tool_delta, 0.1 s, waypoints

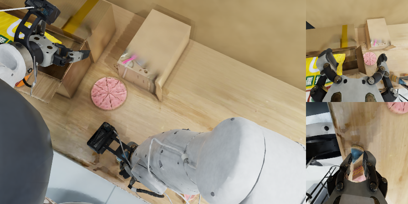R -65 915 208, -34 91 25, 59 0 81, 32. L -207 750 467, 48 56 68, 82 0 -58, 120. Camera 965, 0 93 37, 100 0 0

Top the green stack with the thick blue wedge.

R500501501500500500491
